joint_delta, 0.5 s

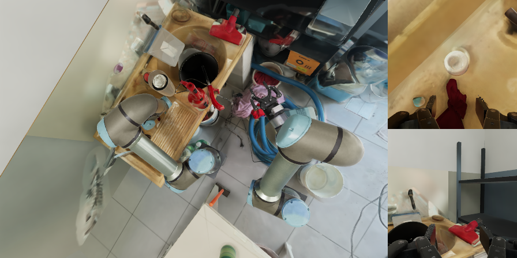R joints 95 -51 135 -264 -39 180, 443 151 427, 57 82 0, 82 -57 0, 65. L joints 156 -47 120 -163 -90 24, 84 743 58, -1 0 -100, -68 74 0, 58. Camera 108 74 1407, 1 26 -97, 45 -86 -23

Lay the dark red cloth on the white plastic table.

R500500500500500500499 L502569484447500502499
